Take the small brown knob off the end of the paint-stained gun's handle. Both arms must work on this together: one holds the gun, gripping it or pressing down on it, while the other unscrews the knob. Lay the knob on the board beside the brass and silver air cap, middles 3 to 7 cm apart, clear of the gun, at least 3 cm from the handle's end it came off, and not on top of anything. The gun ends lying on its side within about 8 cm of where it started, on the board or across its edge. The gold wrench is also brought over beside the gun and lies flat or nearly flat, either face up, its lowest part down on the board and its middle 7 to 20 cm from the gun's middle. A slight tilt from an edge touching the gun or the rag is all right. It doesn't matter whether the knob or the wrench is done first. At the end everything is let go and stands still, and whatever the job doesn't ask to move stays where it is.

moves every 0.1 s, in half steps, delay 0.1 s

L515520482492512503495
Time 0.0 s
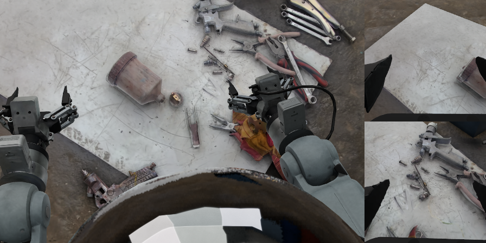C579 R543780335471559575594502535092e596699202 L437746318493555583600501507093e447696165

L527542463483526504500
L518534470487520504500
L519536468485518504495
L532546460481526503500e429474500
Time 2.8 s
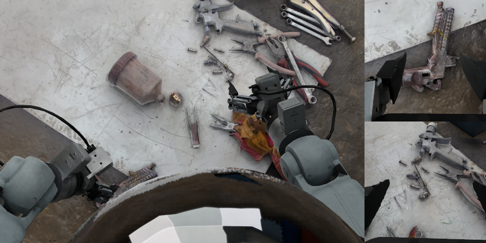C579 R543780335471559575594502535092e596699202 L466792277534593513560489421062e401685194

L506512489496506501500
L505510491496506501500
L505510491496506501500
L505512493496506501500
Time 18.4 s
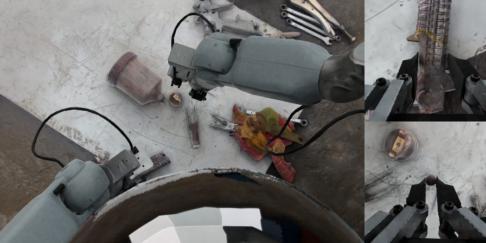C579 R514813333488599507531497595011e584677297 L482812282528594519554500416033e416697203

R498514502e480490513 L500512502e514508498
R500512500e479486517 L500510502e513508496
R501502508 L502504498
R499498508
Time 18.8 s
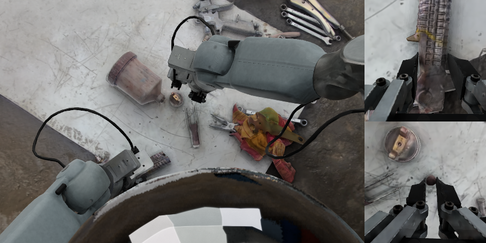C579 R514815333488599507531498595011e581676299 L482814282528594519554501416033e417698202

R495498503500500500514 L502500498498500500517
R495498503500500500513 L502500498498500500517
R497498504500498500511 L502500500500500500515
L498500500500500500506
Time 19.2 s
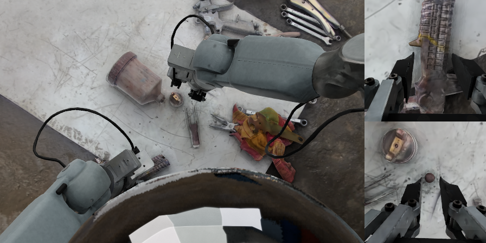C579 R514815333488599507531497595019e581676299 L483814282528594519554500416043e418698202

hold
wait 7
R498454500499500504500 L491470493
R498406500499500506500 L482438487
R519390493498502512500 L475422488500500500506
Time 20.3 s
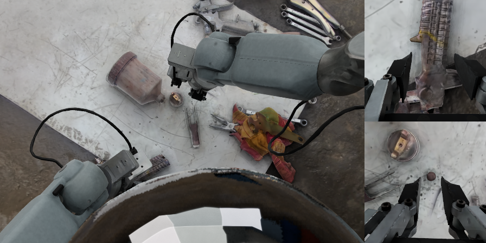C579 R514809333487599506531498595023e585673300 L481811281528594518555500416049e415696201

R538400477496500516500e600420510 L477422491500500498506
R560444464494500511506e583430502 L473440492502500498506
R565476467497498508506 L469456494
R568494459495498505500 L469464492
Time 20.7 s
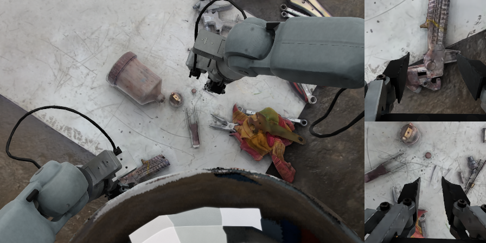C579 R523793330479598505531502595025e602660301 L474797279528594519555500416055e407690196

R548496474 L478476497
R546496478499500504500 L476480497
R552494473499500508500e542466488 L468476496
R576498464495502505500e549460483 L454474498
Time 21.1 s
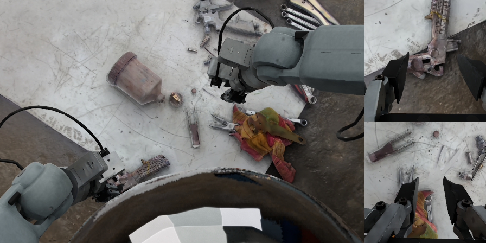C579 R530792326475597503530504595028e610656298 L469793278529594519555500416056e402685195

R550498477 L474482498
R546498478497500504505 L476484497
R552494473499500508505 L471478494
R577498467497502506500 L454474498
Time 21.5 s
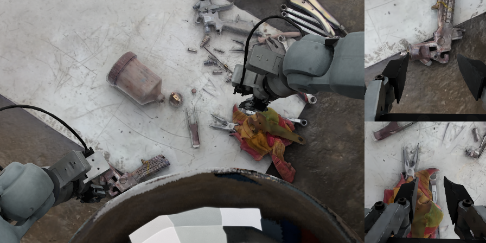C579 R543792320471596502530507595030e618651294 L461788278528594519555500416056e397680193

R552500473 L472482498
R546500472497500504500 L474482496
R553496469497498508500 L469478494
R573500466495502505500 L456476498
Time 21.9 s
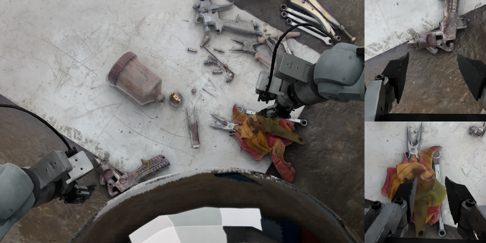C579 R552791317467594501529509595032e625647290 L455785277529594519555500416056e393675191

R552502475 L472482498
R541502480498502502505 L480486497
R537500481499500504505 L482486496
R541502482 L480488497
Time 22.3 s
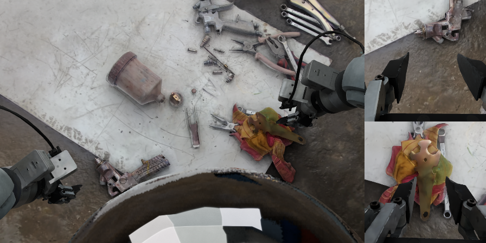C579 R563791311463593499529512595035e631644284 L447780277528594519555501416056e390669190

R535502483498502502500 L484490498
R524500485 L490492499
R524502489 L490494499
R520502491 L494494497
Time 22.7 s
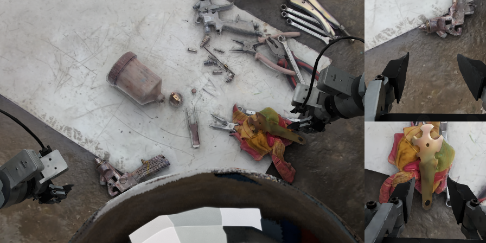C579 R569790309462593499529513595037e634642281 L444778277528594519555501416056e388666190

R520500491498500502500 L492494497
R520500489 L494494497
R521502491 L492496497
R515502492 L498498498
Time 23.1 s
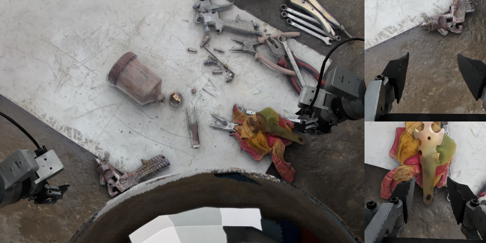C579 R572790308461592498529514595037e635642280 L442777276528594519555501416056e387664189

R509502495
R507502495
R505502495
R505502497
R505502497
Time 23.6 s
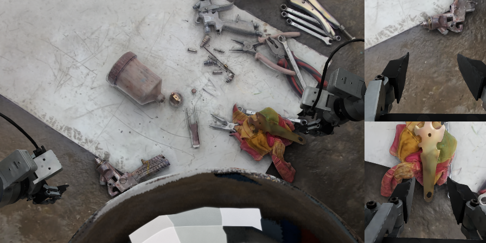C579 R572790307461592498529514595037e635642279 L442777276528594519555501416056e387664189

R504500499e505504491
hold
hold
hold
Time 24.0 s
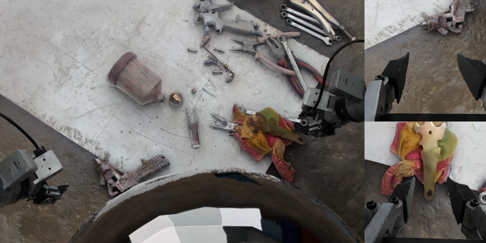C579 R573791307461592498529514595037e636642278 L442777276528594519555501416056e387664189

hold
R507528493
R518556486500498502500
R525570479498496500500
R524548487
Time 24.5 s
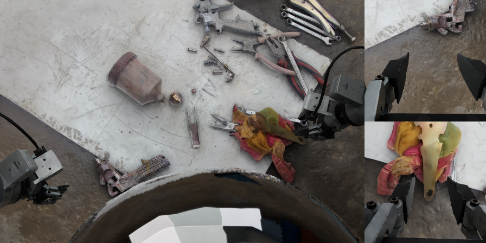C579 R575797306460592498528514595037e634646280 L442777276528594519555501416056e387664189

R513540492498498500496
R507542493
R507542491
R507532493
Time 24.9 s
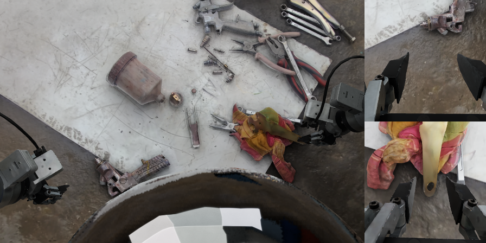C579 R577806304461592496527515595034e630652282 L442777276528594519555501416056e387664189

R501526496
R494522497
R490518499
R492516501
